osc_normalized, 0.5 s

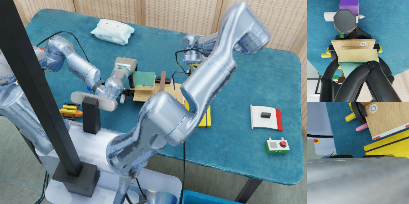R 378 -243 172, -37 32 -87, 89 -17 -43, 15, tips -6 100 109, -24 112 138, -25 80 84, -39 82 69, -57 80 62. L 401 5 122, 13 -52 -84, 98 18 3, 60, tips 32 85 126, 56 133 144, 46 80 85, 53 84 62, 67 80 48. Camera -353 -277 1058, 57 15 -80, 27 -96 1

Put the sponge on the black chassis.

[0.000, 0.000, 0.000, 0.000, 0.000, 0.000, 0.64, 0.000, 0.000, 0.000, 0.000, 0.000, 0.000, 0.000, 0.000, 0.000, 0.000, 0.000, 0.000, 0.000, 0.000, 0.000, -0.058, -0.049, -0.037, 0.000, 0.002, -0.026, -0.04, 0.000, 0.000, 0.000, 0.000, 0.000, 0.000, 0.000, 0.000, 0.000, 0.000, 0.000, 0.000, 0.000, 0.000, 0.000]
